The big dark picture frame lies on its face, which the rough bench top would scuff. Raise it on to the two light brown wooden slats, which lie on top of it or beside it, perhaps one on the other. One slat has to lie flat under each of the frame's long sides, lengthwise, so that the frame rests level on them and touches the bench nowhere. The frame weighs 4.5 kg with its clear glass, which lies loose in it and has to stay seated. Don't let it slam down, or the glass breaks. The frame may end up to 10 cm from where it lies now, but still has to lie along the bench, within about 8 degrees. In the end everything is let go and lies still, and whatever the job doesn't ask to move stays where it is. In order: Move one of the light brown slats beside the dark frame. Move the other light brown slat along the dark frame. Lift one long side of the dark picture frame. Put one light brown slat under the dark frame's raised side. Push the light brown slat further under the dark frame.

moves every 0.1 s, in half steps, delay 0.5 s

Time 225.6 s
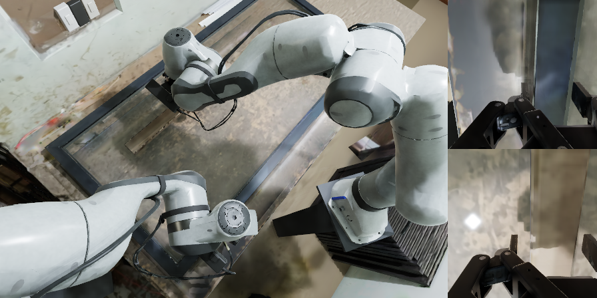C568 R483710377498600502425497566070e577588327 L518714266498600502425497566052e424582240

L500506500
L500506500
L500506500
L500506500
L500506500
L500506500
R500498500500498500460 L500498500
R500498500500498500460 L500492500
R500500500500500500460 L500492500
R500500500500500500460 L500492500
R500500500500500500460 L498494499499502502460
R500502500500500500460 L498494499499502502460
R500502500500500500460 L500496500500500500460
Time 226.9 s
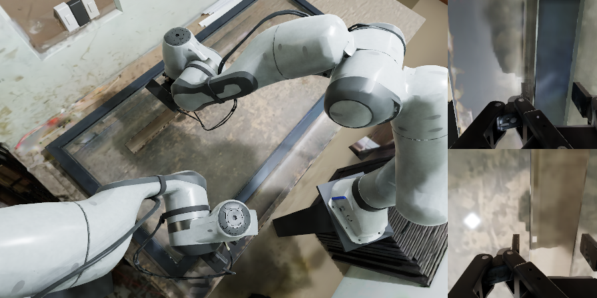C568 R483710377498600502425497566058e577588327 L518714266498600502425497566052e424582240

R500500500500500500460 L501498498500500500461
L498500499500500500464
R500502500 L498500499500500500464
L498500499500500500464
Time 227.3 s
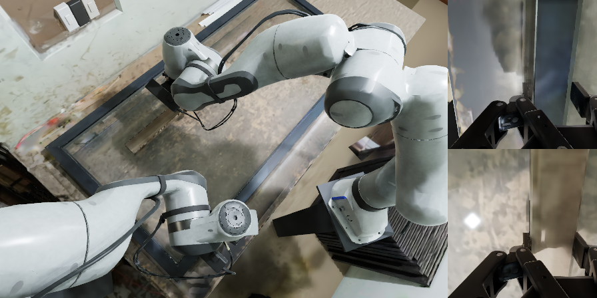C568 R483710377498600502425497566047e577588327 L518713266497600502425497566039e424582240

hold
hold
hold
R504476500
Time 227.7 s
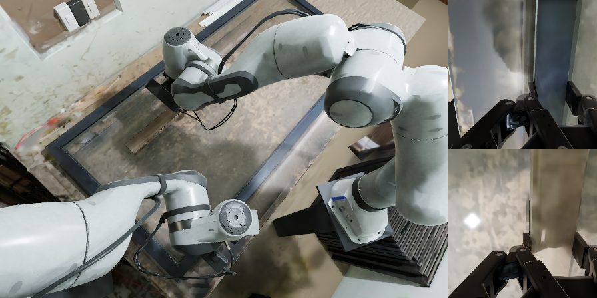C568 R483710377498600502425497566047e579586327 L518713266498600502425497566036e424582240

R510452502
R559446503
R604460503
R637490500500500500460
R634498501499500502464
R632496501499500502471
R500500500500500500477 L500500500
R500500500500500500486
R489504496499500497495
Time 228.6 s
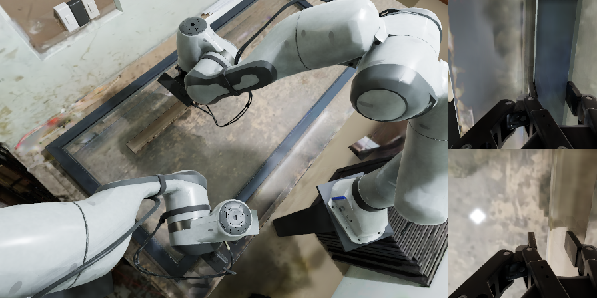C568 R501702379499600502425498566029e587576325 L518713266498600502425497566036e424582240

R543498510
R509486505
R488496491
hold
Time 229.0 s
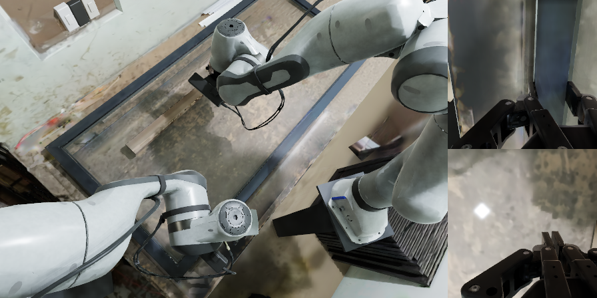C568 R509703377499600501425498566000e595568323 L518713266498600502425497566036e424582240

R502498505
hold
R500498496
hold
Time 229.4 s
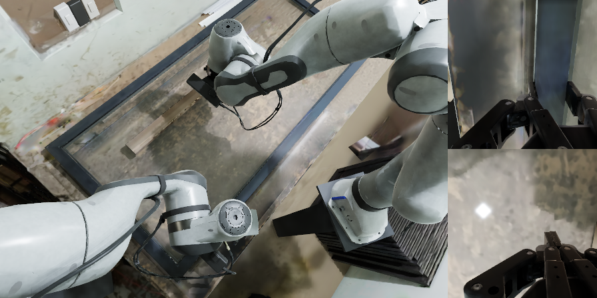C568 R514703378499600502425498566000e594568323 L518713266498600502425497566036e424582240

hold
hold
hold
R483490500500500500540
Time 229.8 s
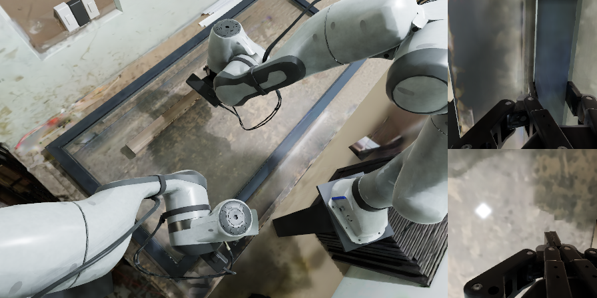C568 R514703379499600502425498566000e594569324 L518713266497600502425497566036e424582240

R468480499500500500540
R446476497500500500540
R438482496500500500540
R429492497500500500540
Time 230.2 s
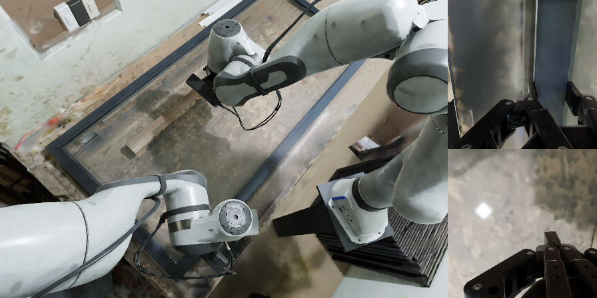C568 R514702379499600502425498566000e594569323 L518713266497600502425497566036e424582240

R424496497500500500540
R422498498502500501533
R423498499502498501524
R442498500502498501516
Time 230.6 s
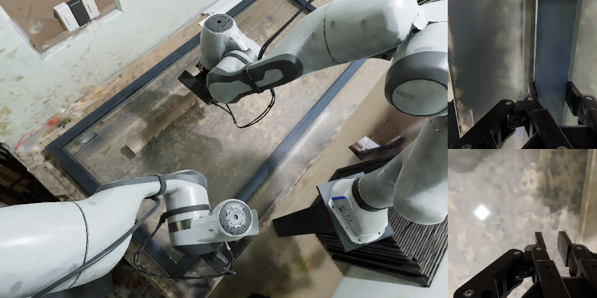C568 R505698378498600502425497566029e591571323 L518713266497600502425497566036e424582240

R459498502500500500507
R482500502
R493500502
hold
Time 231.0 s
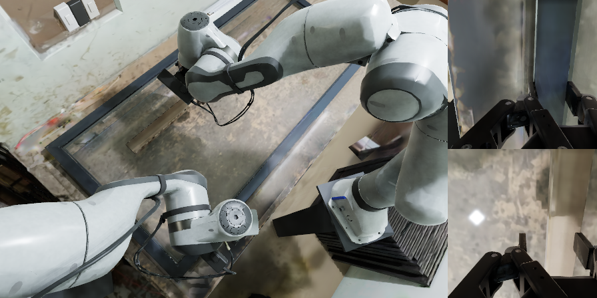C568 R490697377497600502425496566063e585576324 L518713266497600502425497566036e424582240

hold
hold
R497520501
R494540500
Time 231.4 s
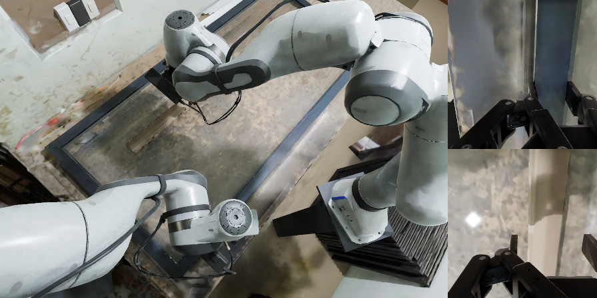C568 R484697377497600502425496566070e581581324 L518713266497600502425497566036e424582240

R492552499501500498500
R492550499
R495536502
R497532503
R499524504
R497518501
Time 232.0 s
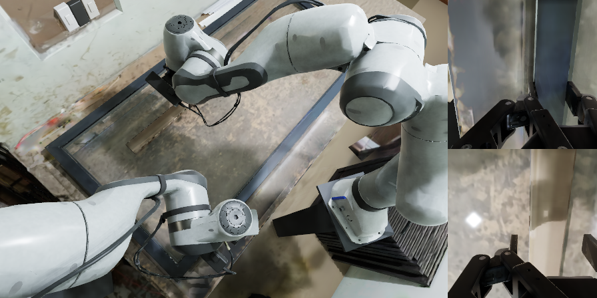C568 R484704376497600502425497566070e580583325 L518713266497600502425497566036e424582240

R497508501502500501460
R497502501502500501460
R499500502502500501460
R499500502500500500460
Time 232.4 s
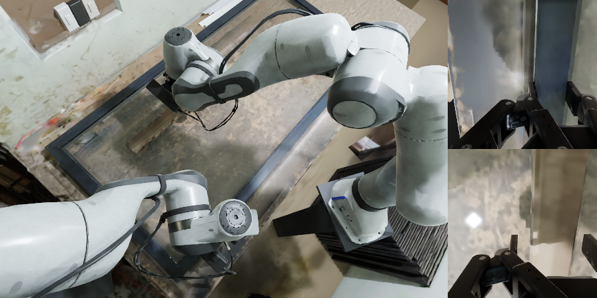C568 R484710376498600502425497566070e577587326 L518713266497600502425497566036e424582240

R502502501500500500460
R500502500500500500460
R500502500500500500460
R500502500500500500460
